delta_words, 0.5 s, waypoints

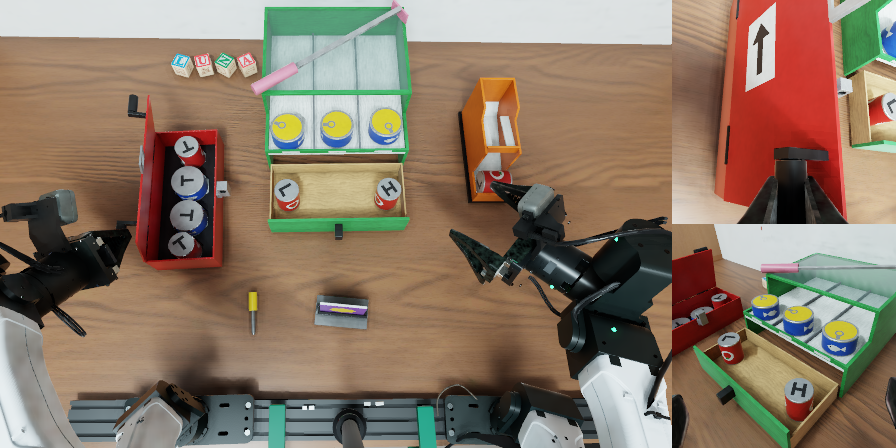R 207 550 204, -72 21 66, 67 -1 74, 94. L -299 613 184, 30 67 68, 89 -46 6, 14. Camera 785, 2 95 32, 100 -3 0

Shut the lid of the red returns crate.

R right 0 tipaway 0 open 1 L right 78 down 38 away 8 tipnear 1 ccw 3 tipleft 18 close 14
